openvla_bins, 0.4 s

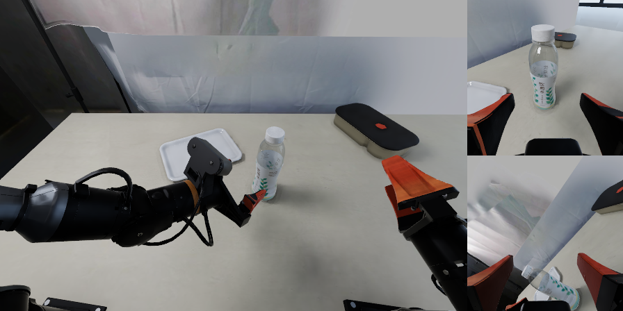R 256 40 296, -10 -76 64, 58 48 66, 100. L 16 50 396, 70 -17 70, 65 55 -52, 100. Camera 468, 1 -70 -71

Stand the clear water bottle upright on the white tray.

128 128 128 128 128 128 255 144 121 142 128 128 128 255
